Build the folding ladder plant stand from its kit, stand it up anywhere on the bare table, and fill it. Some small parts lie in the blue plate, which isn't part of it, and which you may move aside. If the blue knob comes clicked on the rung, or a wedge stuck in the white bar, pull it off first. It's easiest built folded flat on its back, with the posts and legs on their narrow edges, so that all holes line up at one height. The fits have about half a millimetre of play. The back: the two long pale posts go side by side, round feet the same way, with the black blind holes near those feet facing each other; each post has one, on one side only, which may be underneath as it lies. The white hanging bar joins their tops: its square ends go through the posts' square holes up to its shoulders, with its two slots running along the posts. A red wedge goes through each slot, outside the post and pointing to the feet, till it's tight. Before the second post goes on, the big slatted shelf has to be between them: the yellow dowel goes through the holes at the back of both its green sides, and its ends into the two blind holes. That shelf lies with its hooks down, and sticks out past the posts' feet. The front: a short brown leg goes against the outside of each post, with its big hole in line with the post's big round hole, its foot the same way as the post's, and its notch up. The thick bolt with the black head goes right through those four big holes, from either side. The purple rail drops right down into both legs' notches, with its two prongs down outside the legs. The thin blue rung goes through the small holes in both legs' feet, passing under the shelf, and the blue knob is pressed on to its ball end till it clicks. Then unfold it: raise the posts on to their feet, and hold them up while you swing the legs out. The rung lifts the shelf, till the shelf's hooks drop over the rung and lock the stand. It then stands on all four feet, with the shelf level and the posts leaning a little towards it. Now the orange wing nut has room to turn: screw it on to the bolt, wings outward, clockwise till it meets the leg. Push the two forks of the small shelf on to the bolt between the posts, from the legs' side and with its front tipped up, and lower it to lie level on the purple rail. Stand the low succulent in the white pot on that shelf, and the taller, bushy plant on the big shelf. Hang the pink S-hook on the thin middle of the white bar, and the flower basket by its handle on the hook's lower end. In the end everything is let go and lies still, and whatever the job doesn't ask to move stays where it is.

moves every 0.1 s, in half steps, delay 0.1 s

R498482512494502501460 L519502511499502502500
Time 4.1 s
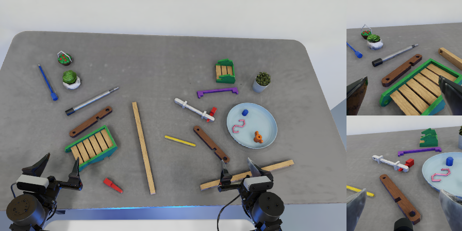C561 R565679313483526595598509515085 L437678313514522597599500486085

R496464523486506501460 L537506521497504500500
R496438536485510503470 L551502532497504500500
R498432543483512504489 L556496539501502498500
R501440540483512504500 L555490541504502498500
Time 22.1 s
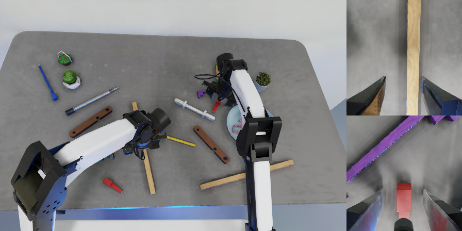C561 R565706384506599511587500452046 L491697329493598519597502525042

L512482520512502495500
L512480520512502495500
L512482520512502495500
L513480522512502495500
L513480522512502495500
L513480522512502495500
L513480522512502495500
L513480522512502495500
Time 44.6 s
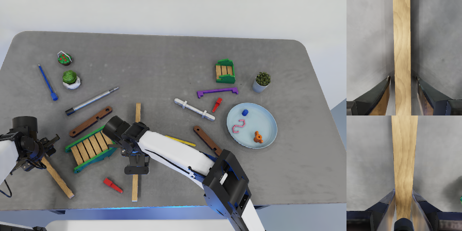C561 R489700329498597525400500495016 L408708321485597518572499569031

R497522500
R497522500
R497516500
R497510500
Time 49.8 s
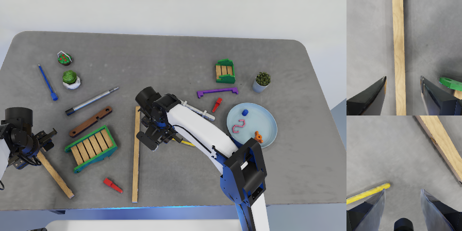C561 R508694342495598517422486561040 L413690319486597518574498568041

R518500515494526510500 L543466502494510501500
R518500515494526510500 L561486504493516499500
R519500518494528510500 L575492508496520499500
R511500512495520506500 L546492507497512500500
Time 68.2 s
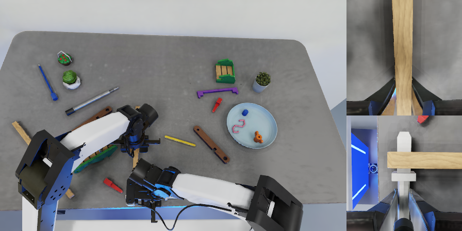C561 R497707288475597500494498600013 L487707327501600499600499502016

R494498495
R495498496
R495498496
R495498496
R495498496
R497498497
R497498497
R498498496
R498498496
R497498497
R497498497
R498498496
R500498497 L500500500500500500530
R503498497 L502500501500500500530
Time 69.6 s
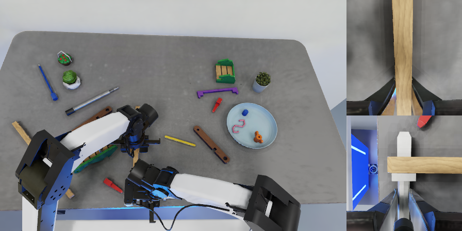C561 R496707288475597500494498600013 L487707327502600499600498503018

L498478499499502502524
L484460494498504506506
L484442492498504506500
L485432493498506506500
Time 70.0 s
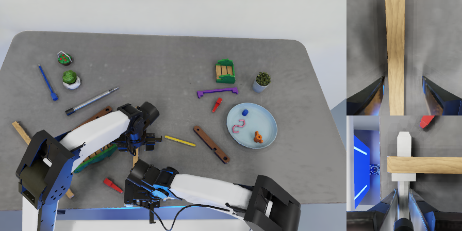C561 R496707287475597499494499600013 L489704328504600500600496504045

L474426494503514503488
L461422494507522501488
L463438495507520501493
L457446495510524501500
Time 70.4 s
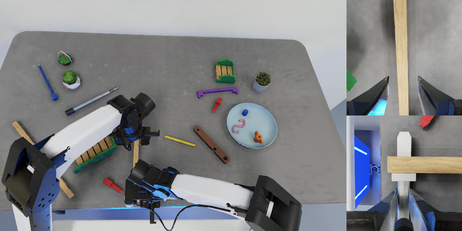C561 R497706287474597499494499600013 L486692329506600504600494500034

L448442493513532497500
L454444498513530497500
L455454501517534496500
L449462499518538494500
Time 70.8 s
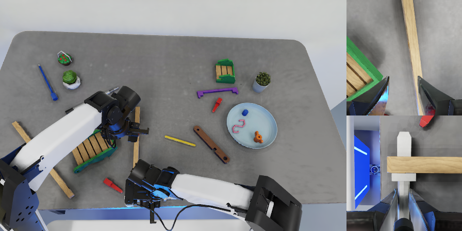C561 R497706287474597499494499600013 L479684330510599511599491486034

L441464502522542492500
L444474505523544491500
L446486502523546491500
L448488503523546491500
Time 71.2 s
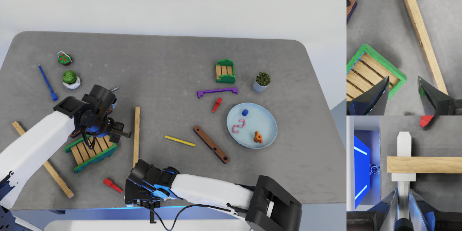C561 R497706287474597499494499600013 L468680331520596521593489465034

L449488505526546491500
L448490503526546491500
L449494502526546491500
L452496501526548491500
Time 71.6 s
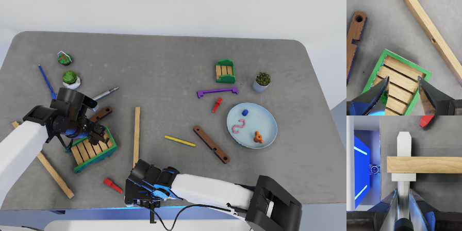C561 R497706287474597499494499600013 L457680334532590529582489444034

L455504501526546491500
L462508502525542489500
L476504498519534493500
L483502496515530494500
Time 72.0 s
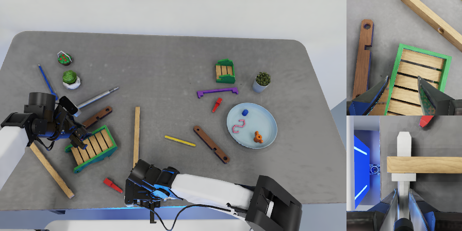C561 R497706287474597499494499600013 L448683335544584533568493427034

L485502496514526496500
L487504494512522495500
L490500494509520495500
L492498494509518495500
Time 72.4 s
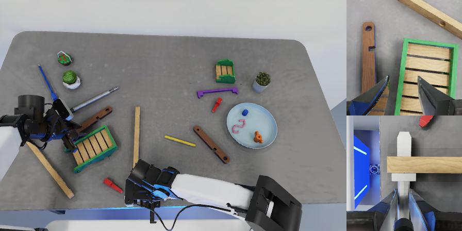C561 R497706287475597499494499600013 L444686336549580533560496420034

L499494492505514497500
L501494493505514497500
L496498492505514497500
L492498494507514495500
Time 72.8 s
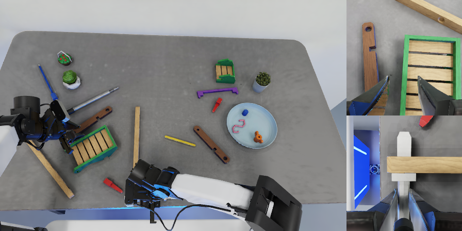C561 R497706287475597499494499600013 L442687337552579533556498417034

L498494493507512495500
L504492493505510497500
L508490491503508497500
L506490490501506498500
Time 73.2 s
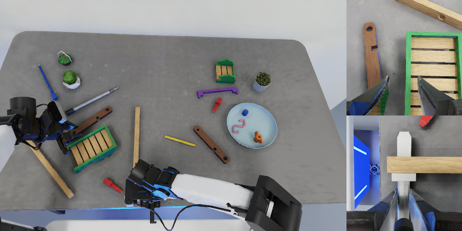C561 R497706287475597499494499600013 L440688337554577533553500415034

L506490490501506498500
L506490490501506498500
L506490490501506498500
L506490490501506498500
L506490490501506498500
L506494492
L504496495
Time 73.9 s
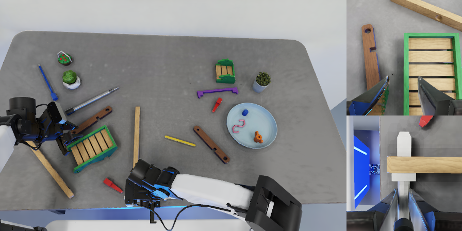C561 R497706287475597499494499600013 L441687336555577533551500414034

hold
hold
hold
hold
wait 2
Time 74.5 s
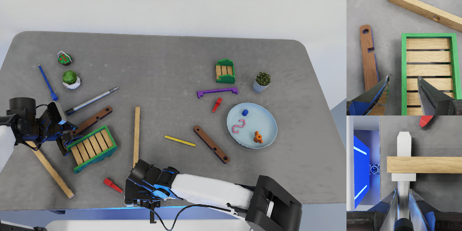C561 R497706287475597499494499600013 L441687336556577532551500414034

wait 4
L509514505
L518528510
L523538514
L520540517
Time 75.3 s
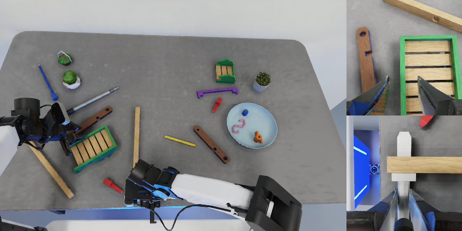C561 R497706287475597499494499600013 L444689337557576532549500413034

L516534516
L511530515
L508524512
L508522509
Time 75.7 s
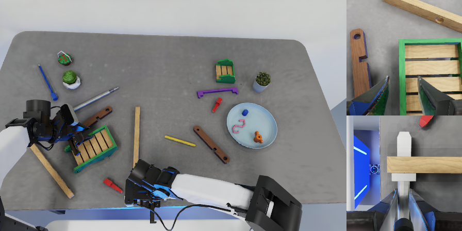C561 R497706287475597499494499600013 L448694339557576532549500413034

L503516505499498502494
L497510503499498502494
L496506502
L496504502
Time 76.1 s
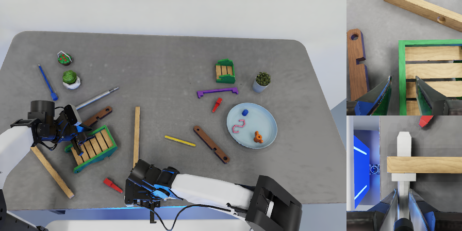C561 R497706287475597499494499600013 L449696340557576532549499413029

L496504502
L496504502
L496504502500498503471
L496504502500498503471
L497504500499498502485
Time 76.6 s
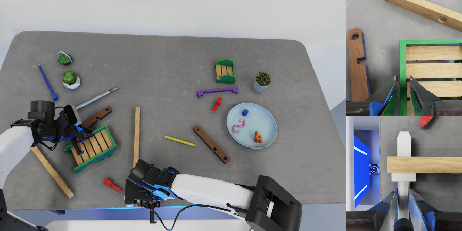C561 R497706287475597499494499600013 L449696340557576532549500413011

L497504500499498502493
L498504499499498502492
L498504499499500502492
L498488499
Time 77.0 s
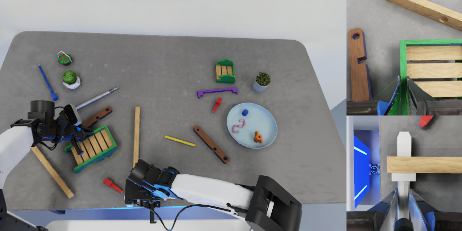C561 R497706287475597499494499600013 L448696340556576532550500413008

L498470499
L498454499
L501450498
L501470496
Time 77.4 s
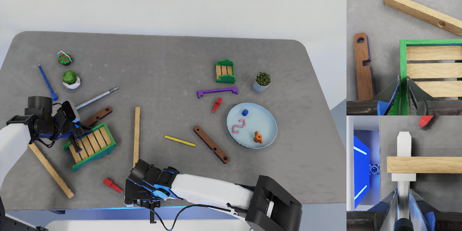C561 R497706287475597499494499600013 L448691340556577532550500413008

L501488496
hold
hold
hold
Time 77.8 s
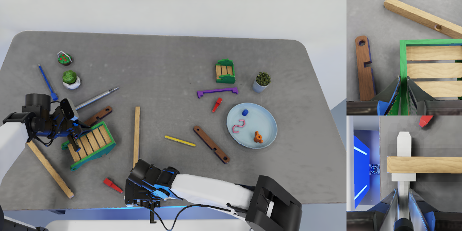C561 R497706287475597499494499600013 L448688340556577532550499413008

hold
L511484515501492498492
L522470526501484498492
L538456548501470498492
L546450560501462498492
L549456567500458497492
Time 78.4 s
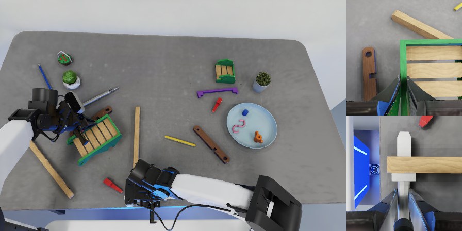C561 R497706287475597499494499600013 L454683345552577537558500419008

L544468566500456497492
L530484548498464499492
L531490550500464500492
L538492561501460498492
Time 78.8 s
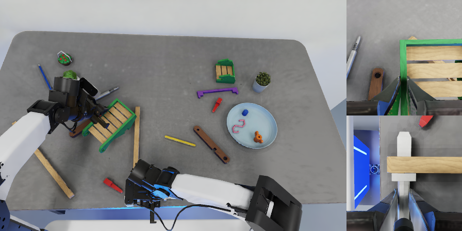C561 R497706287475597499494499600013 L463678354543577547575499433008

L532494553503468497492
L530494554503466497492
L535494561503462500492
L531496550503468500492
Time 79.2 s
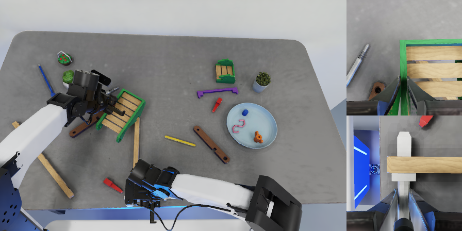C561 R497706287475597499494499600013 L470677364533577554586499449008

L531500550503466497492
L531502560503460500492
L530502548503468500492
L530510546501468498492
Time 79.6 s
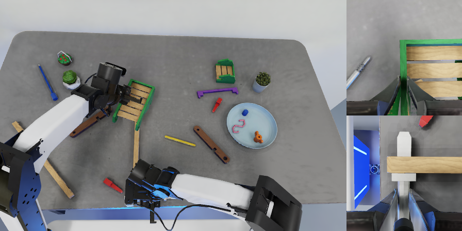C561 R497706287475597499494499600013 L478678373523577560594499466008

L530516554501462498492
L527518549503466500492
L527526543502466501492
L526528547503466500492
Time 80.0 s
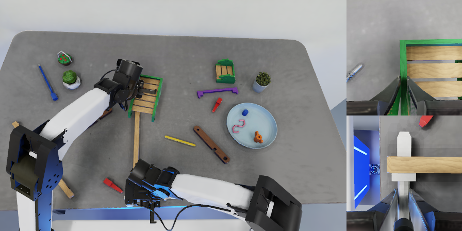C561 R497706287475597499494499600013 L485680381512577563598498483008

L524532546503468500492
L512538529502478501492
L497534519502484501492
L496530515503488503492
